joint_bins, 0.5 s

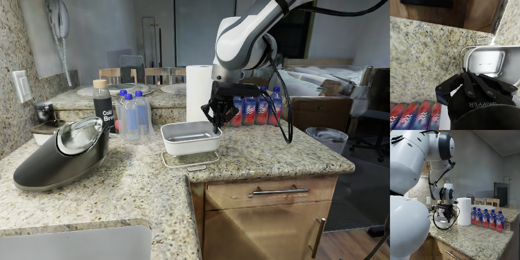R joints 12 27 14 -109 -5 141 29, 587 289 95, 7 9 -99, -1 100 9, 5. Camera -73 533 360, 91 -23 -36, -24 -97 1

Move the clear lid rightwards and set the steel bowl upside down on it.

128 128 128 128 128 128 128 0
